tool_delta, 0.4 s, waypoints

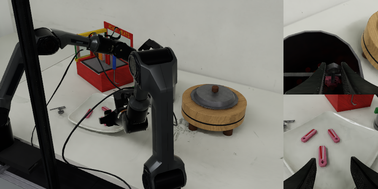R -91 632 967, -33 42 84, 93 0 37, 48. L 73 564 1174, 72 58 37, 44 2 -90, 21. Camera 711, 0 50 87, 100 0 0

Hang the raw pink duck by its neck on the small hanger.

R500500500500500500501 L493502506499500499479
